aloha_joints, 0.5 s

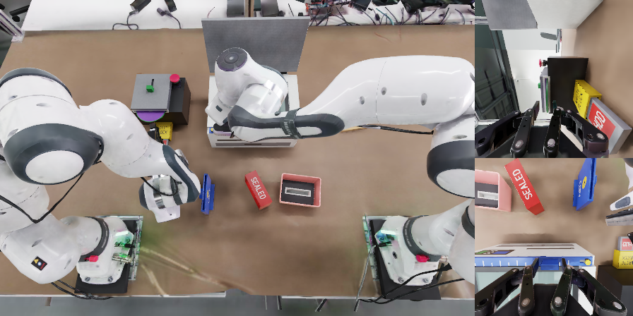R joints 51 31 9 -93 -8 124 -116, 363 56 157, 0 0 -100, 2 100 0, 52. L joints -36 32 -22 -157 108 78 -94, 388 368 113, 97 24 0, 0 0 -100, 31. Camera -14 35 938, 32 2 -95, 0 -100 -2
[-0.628, 0.555, -0.378, -2.745, 1.885, 1.355, -1.634, 0.36, 0.885, 0.547, 0.155, -1.619, -0.137, 2.170, -2.032, 0.61]

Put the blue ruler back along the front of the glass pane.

[-0.628, 0.555, -0.378, -2.745, 1.885, 1.355, -1.634, 0.35, 0.885, 0.547, 0.157, -1.614, -0.139, 2.166, -2.031, 0.62]
